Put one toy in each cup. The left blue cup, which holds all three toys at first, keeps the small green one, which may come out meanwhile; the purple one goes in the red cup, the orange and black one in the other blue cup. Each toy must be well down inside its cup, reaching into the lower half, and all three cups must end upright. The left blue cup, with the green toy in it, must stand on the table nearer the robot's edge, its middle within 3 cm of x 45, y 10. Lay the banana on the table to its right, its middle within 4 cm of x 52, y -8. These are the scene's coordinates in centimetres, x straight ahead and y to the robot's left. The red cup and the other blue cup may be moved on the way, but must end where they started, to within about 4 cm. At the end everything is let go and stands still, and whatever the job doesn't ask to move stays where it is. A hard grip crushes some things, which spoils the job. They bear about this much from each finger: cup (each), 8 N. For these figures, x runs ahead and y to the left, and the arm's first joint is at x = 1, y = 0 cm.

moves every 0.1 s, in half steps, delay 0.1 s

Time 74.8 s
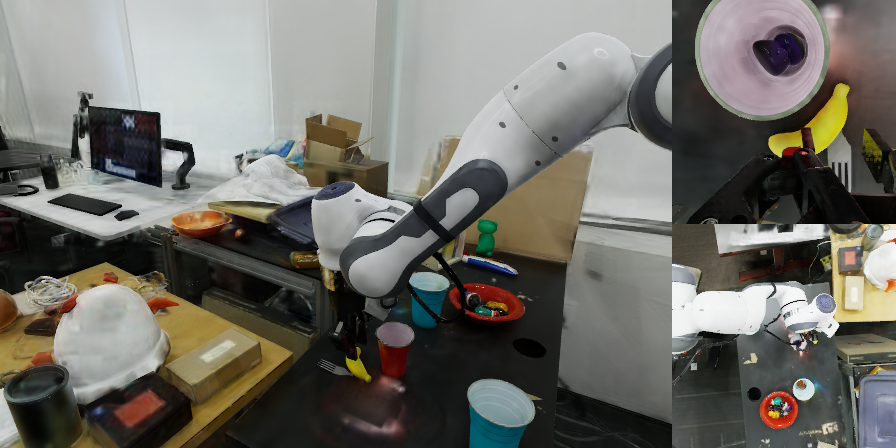C521 R511632417514598514452518414040e589506353

R502494498
R507500495
R507502495
R505502494
R505500494
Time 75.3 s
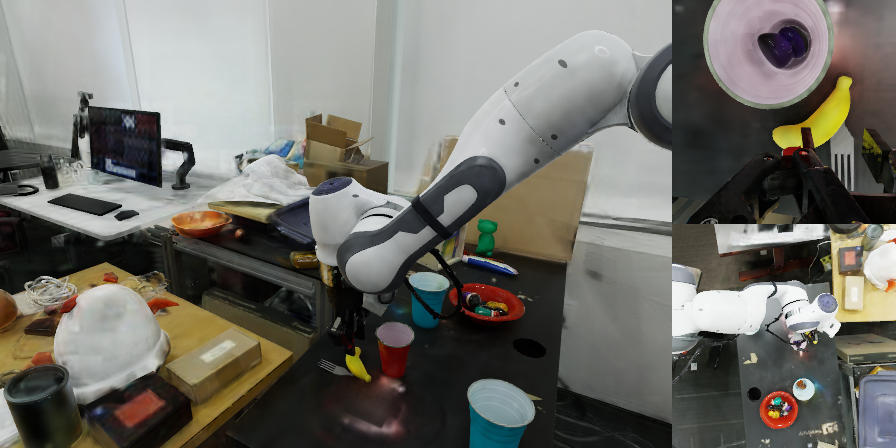C521 R511631417514598514452519414040e589506353

R504500496
R504500496
R504500496
hold
hold
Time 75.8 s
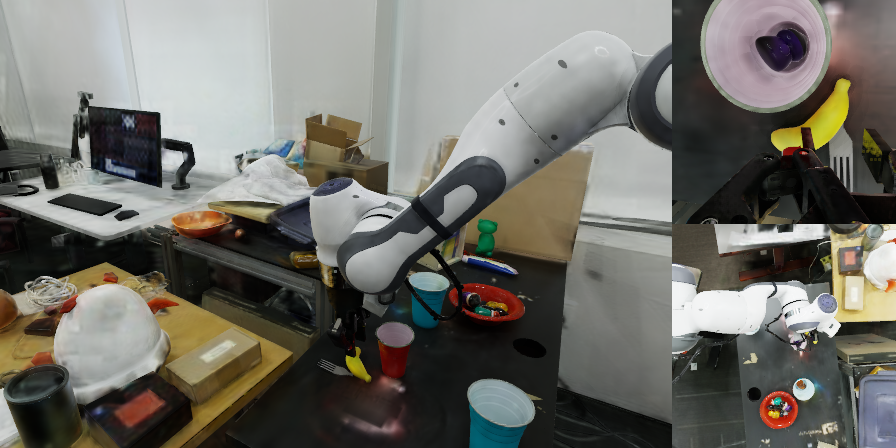C521 R511631417514598513452518414040e589506353

hold
R500496500
R500496500
R500496500
R500510504500500502519
R501526506500502504519
R503552512500504504517
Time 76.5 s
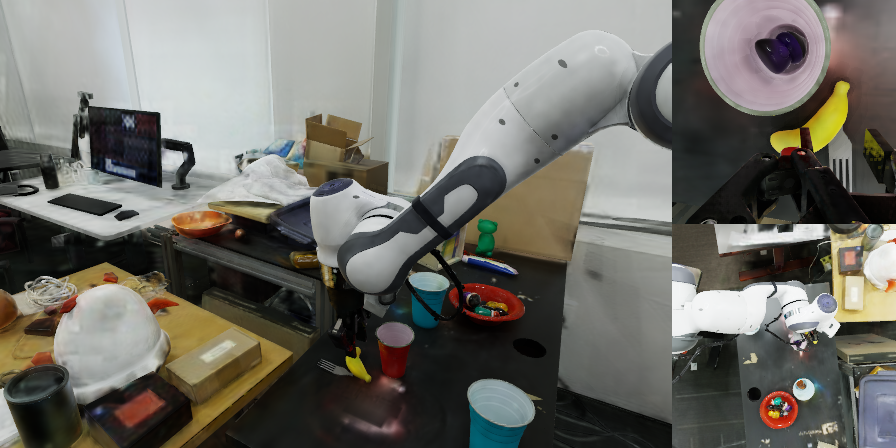C521 R512632416514598513452518414051e590507353

R502576516501504506507
R500588518501504506500
R494588520503502506500
R488572519504502504500
R484554521504500504500
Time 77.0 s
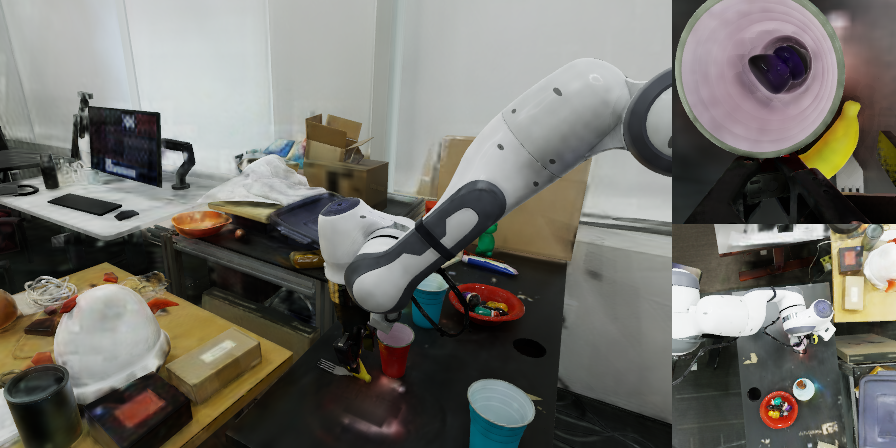C521 R515643417514598512450517415059e590514354

R480536518
R483522514
R485514511
R487512509
R489510505
